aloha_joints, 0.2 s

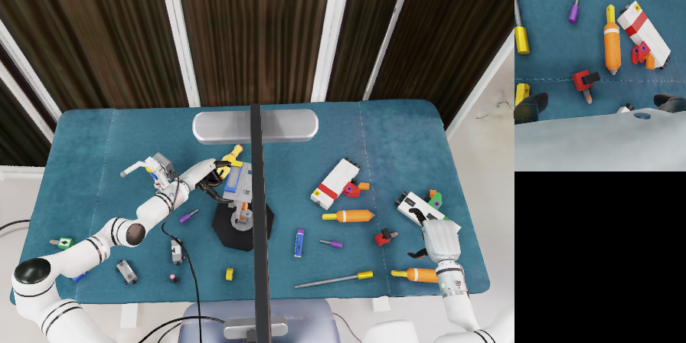R joints 6 -70 4 -83 -83 82 -1, 345 -441 160, 46 42 -78, 88 -7 48, 106, tips -15 67 144, -23 161 147, -24 69 86, -40 74 74, -55 78 62. L joints -47 -76 -42 -86 63 9 -16, 476 41 239, -23 -84 -50, 96 -27 1, 76, tips -11 80 136, 2 146 151, 10 72 83, 28 75 80, 45 79 71. Camera -43 0 1238, 49 -2 -87, -6 -100 -1
[-0.818, -1.321, -0.726, -1.499, 1.092, 0.156, -0.284, 0.71, -0.011, 0.080, 0.136, 0.002, 0.146, 0.151, 0.010, 0.072, 0.083, 0.028, 0.075, 0.080, 0.045, 0.079, 0.071, 0.099, -1.216, 0.073, -1.450, -1.447, 1.423, -0.021, 1.00, -0.015, 0.067, 0.144, -0.023, 0.161, 0.147, -0.024, 0.069, 0.086, -0.040, 0.074, 0.074, -0.055, 0.078, 0.062]

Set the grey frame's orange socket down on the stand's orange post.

[-0.807, -1.366, -0.768, -1.460, 1.143, 0.109, -0.293, 0.27, -0.011, 0.080, 0.136, 0.002, 0.146, 0.151, 0.010, 0.072, 0.083, 0.028, 0.075, 0.080, 0.045, 0.079, 0.071, 0.099, -1.216, 0.073, -1.450, -1.447, 1.423, -0.021, 0.99, -0.015, 0.067, 0.144, -0.023, 0.161, 0.147, -0.024, 0.069, 0.086, -0.040, 0.074, 0.074, -0.055, 0.078, 0.062]
